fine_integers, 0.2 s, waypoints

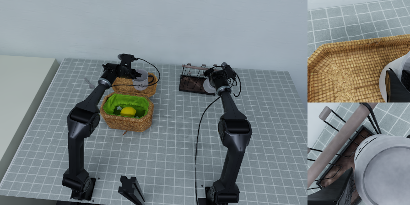R 555 -317 142, 51 -22 -83, -76 -57 -32, 99. L 567 140 161, 59 -24 -77, -24 -96 12, 12. Camera -96 -22 911, 54 4 -84, 8 -100 1
55460,-31689,14244,-25849,14240,-9003,9932,56663,14010,16095,27726,-2880,9587,1164

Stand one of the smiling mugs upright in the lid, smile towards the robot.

56155,-31706,13943,-25635,14253,-9023,9976,56576,13906,14607,27855,-3123,9403,0
